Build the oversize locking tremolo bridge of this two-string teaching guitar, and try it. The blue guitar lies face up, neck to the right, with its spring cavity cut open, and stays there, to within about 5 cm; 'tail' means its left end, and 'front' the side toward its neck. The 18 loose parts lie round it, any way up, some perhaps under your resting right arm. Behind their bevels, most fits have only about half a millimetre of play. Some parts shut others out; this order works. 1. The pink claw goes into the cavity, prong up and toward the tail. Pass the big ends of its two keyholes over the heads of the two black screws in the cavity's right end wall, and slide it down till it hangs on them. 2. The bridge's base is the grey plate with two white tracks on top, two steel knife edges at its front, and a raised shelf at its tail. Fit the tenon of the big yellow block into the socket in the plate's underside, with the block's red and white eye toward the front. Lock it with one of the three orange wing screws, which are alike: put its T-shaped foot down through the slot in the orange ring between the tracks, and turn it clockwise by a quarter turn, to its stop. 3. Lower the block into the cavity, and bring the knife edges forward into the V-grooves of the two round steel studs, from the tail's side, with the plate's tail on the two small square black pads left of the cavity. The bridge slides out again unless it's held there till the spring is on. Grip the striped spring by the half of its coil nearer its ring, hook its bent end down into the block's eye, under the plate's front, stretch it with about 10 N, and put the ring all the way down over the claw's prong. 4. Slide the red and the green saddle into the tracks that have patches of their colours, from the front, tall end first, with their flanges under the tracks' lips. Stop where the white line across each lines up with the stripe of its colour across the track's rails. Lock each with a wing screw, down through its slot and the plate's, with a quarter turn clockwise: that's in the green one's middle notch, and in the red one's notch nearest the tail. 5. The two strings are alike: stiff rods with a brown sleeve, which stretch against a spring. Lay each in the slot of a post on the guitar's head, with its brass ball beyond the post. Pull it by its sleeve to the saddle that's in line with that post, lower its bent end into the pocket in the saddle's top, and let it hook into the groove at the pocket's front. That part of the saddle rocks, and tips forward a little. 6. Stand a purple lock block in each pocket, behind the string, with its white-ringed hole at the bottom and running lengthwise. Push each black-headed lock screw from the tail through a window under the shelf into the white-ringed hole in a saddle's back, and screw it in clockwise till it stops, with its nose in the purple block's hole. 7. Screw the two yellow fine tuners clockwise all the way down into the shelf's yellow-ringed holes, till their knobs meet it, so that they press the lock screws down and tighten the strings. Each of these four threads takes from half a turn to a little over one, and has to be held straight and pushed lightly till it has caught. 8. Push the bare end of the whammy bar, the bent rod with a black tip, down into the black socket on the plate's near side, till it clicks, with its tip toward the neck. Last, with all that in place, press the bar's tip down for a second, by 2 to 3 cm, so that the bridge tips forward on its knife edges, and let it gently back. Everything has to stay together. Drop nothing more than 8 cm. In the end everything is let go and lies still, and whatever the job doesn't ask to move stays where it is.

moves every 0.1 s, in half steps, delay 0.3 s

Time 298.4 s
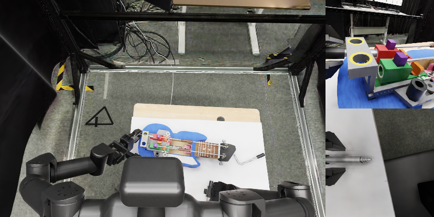C569 R572836257501600504403501525031e621711244 L475813335556550566485584448032e390726267

R497516495
R497510495
R499504496500500500469
R499502496500500500469
